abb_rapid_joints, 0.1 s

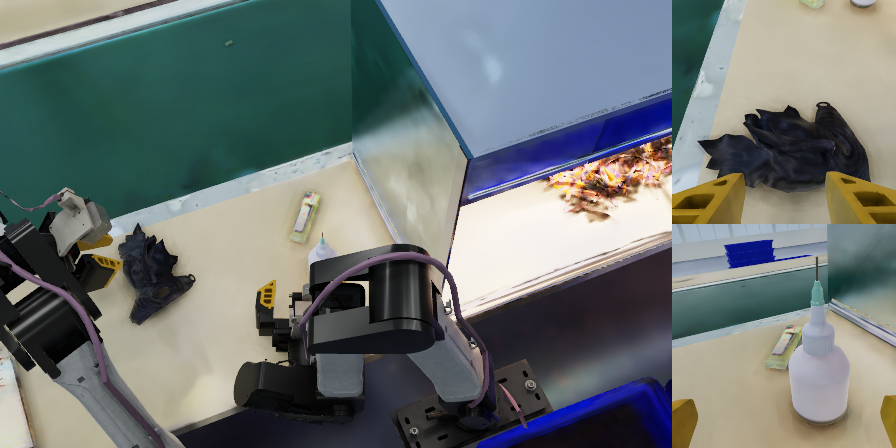R joints 68 113 22 34 86 60, 238 -42 58, 94 -34 -6, -34 -94 -7, 93. L joints 22 129 98 -79 49 115, 382 209 88, 6 -78 -62, -100 -9 2, 42. Camera -239 105 1075, 48 -19 -86, -37 -93 0
T_ROB_R: MoveAbsJ [67.9,112.9,22.2,34.3,85.6,60.4], vmax, fine, tool0;
T_ROB_R: g_MoveTo 93.2;
T_ROB_L: MoveAbsJ [21.7,129.5,97.6,-79.0,48.7,115.2], vmax, fine, tool0;
T_ROB_L: g_MoveTo 41.7;

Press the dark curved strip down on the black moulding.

T_ROB_R: MoveAbsJ [68.4,111.6,22.5,33.8,85.7,60.1], vmax, fine, tool0;
T_ROB_R: g_MoveTo 94.1;
T_ROB_L: MoveAbsJ [22.1,129.3,99.2,-82.4,48.8,115.2], vmax, fine, tool0;
T_ROB_L: g_MoveTo 42.1;
